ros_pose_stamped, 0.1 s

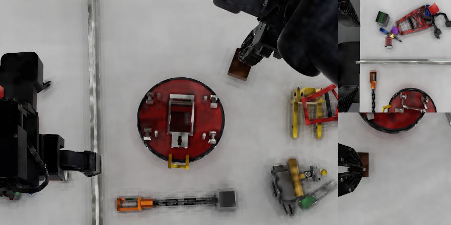R 569 -171 88, 10 22 -97, 90 -43 -1, 6. L 343 176 230, 1 -6 -100, -4 -100 5, 99. Camera 203 11 1071, 25 -2 -97, -8 -100 0
right_pose: {position: {x: 0.5691, y: -0.1707, z: 0.0877}, orientation: {x: -0.839, y: -0.531, z: -0.100, w: 0.068}}
right_gripper: {position: 0.0062}
left_pose: {position: {x: 0.3427, y: 0.1757, z: 0.2301}, orientation: {x: 0.999, y: -0.019, z: 0.005, w: 0.028}}
left_gripper: {position: 0.0993}

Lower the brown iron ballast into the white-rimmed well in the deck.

right_pose: {position: {x: 0.5745, y: -0.1659, z: 0.1010}, orientation: {x: -0.836, y: -0.533, z: -0.110, w: 0.069}}
right_gripper: {position: 0.0000}
left_pose: {position: {x: 0.3429, y: 0.1755, z: 0.2303}, orientation: {x: 0.999, y: -0.019, z: 0.005, w: 0.027}}
